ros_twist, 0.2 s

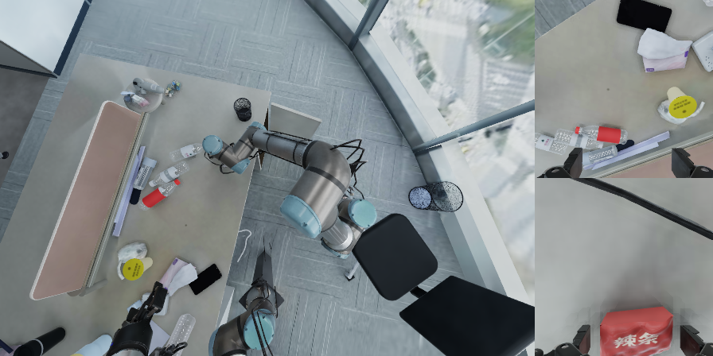R 673 -95 20, 19 -8 -98, 37 93 0, 88. L 373 370 430, 48 1 -88, -3 100 0, 87. Camera 304 -52 994, 10 -11 -99, -72 -69 0

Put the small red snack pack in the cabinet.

right_twist: {linear: {x: 0.002, y: 0.000, z: -0.002}, angular: {x: 0.00, y: 0.00, z: 0.00}}
right_gripper: {position: 0.064}
left_twist: {linear: {x: 0.000, y: 0.000, z: 0.000}, angular: {x: 0.00, y: 0.00, z: 0.00}}
left_gripper: {position: 0.087}
